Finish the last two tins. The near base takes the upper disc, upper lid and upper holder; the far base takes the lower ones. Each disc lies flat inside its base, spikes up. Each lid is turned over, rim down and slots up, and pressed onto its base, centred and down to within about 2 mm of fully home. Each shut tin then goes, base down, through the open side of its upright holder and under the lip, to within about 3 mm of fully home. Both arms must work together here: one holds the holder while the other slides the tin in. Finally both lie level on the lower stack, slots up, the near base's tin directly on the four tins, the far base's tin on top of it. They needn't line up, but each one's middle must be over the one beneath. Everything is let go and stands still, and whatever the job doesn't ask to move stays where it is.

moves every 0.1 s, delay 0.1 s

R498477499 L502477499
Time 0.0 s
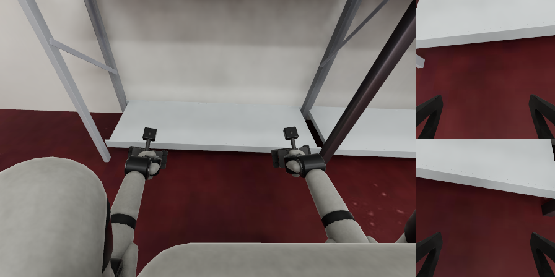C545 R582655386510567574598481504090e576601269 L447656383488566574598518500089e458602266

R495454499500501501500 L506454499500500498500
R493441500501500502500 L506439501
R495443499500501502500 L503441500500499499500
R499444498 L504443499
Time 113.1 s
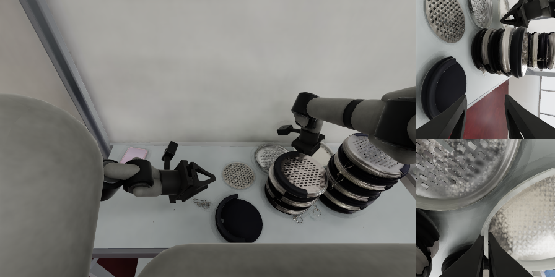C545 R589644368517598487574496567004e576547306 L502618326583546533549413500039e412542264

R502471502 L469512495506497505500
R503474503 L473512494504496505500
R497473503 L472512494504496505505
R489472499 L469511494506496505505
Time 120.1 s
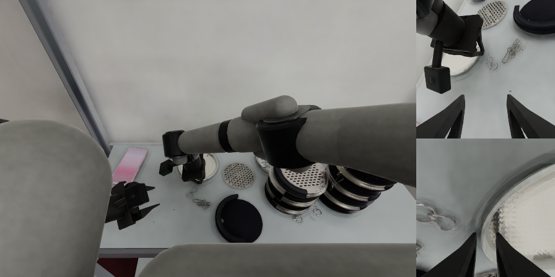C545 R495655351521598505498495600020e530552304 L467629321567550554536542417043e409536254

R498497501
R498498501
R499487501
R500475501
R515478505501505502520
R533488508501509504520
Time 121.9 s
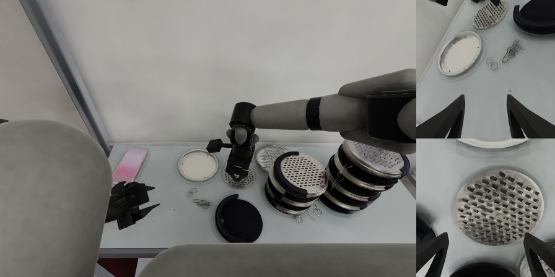C545 R529645355505600500534498594080e569544307 L467629321567550554536542417043e409536254

R510508499500503502508
R509507499500503502500
R509506500500503502500
R507504501
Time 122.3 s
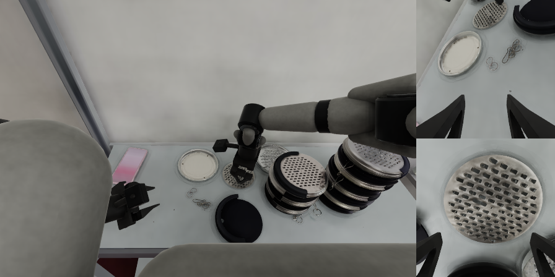C545 R533647355502600500538499593090e572545306 L467629321567550554536542417043e409536254

R506504501500502501500
R507504501500502501500
R508505500500503502500
R507504500
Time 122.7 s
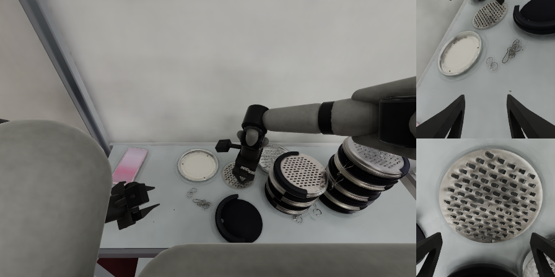C545 R535648355501600500539500592090e574545306 L467629321567550554536542417043e409536254

R504503501
hold
hold
hold
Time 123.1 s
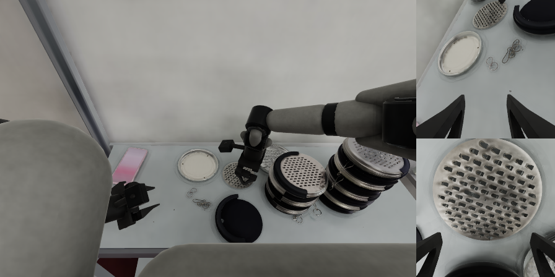C545 R537648355500600499541501591090e575545306 L467629321567550554536542417043e409536254

hold
hold
hold
hold
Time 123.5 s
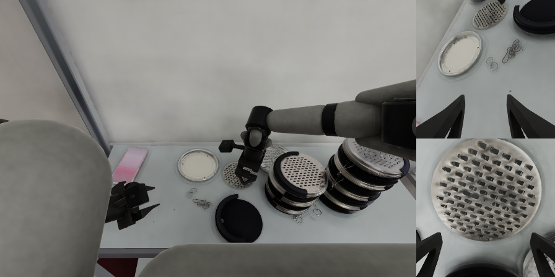C545 R537649355500600500541500591090e575546306 L467629321567550554536542417043e409536254

hold
R500506500
R501512500
R501509499
R501505500
R501503502
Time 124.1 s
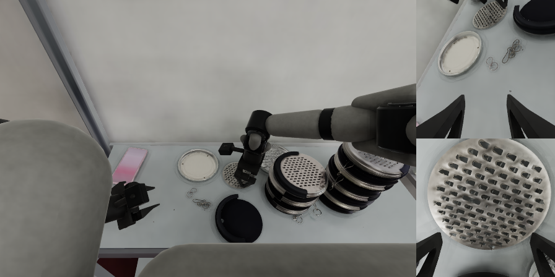C545 R536652355499600499542501591090e574548306 L467629321567550554536542417043e409536254

R501504502
R501504501
R498502502
R495501503
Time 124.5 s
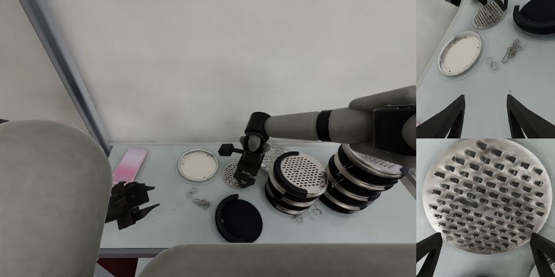C545 R536654355499600499542501591090e573549306 L467629321567550554536542417043e409536254

R496499503
R496499502
R497500503
R497500502
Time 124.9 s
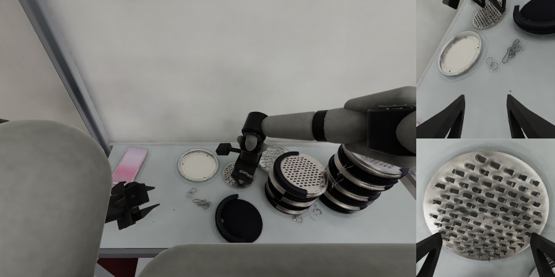C545 R534654356499600500542500591090e572550306 L467629321567550554536542417043e409536254

R498501500
R501503499
R502503499
R502501499
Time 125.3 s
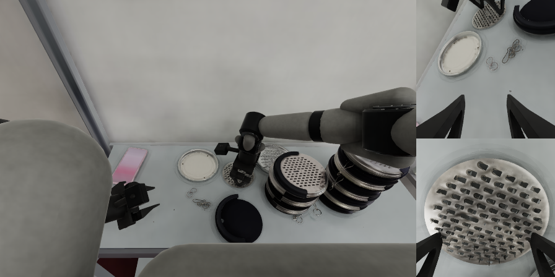C545 R533654357499600501542500591090e570550307 L467629321567550554536542417043e409536254

R502501498
R502501498
R502501498
R502501498
R502501498
R501501498
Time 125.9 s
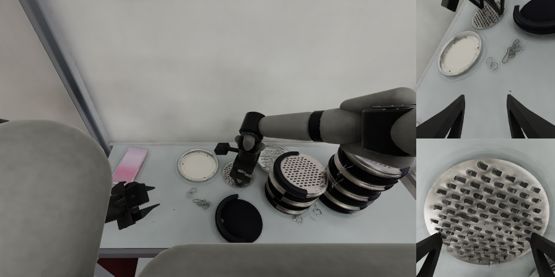C545 R533654357499600500541500591090e570550307 L467629321567550554536542417043e409536254

R501501498
hold
R500501499500500500495
R500500499500499500495
hold
R500501498499500500506
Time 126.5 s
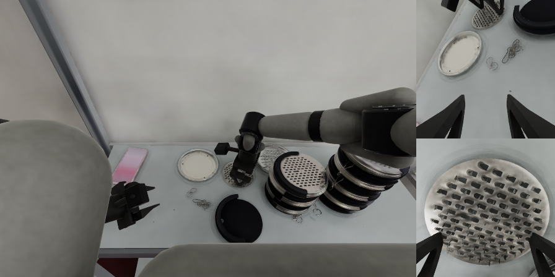C545 R533654357499600501541500591088e570550307 L467629321567550554536542417043e409536254

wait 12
R500496499
R500492499
R503479499
R508466500
R508470507
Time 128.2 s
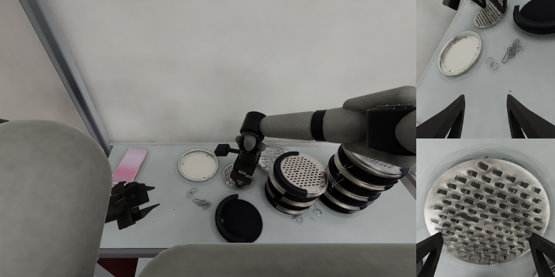C545 R534652354499600498541503591088e572549306 L467629321567550554536542417043e409536254

R505482510503500499500
R499493505
R497494503
R498493504
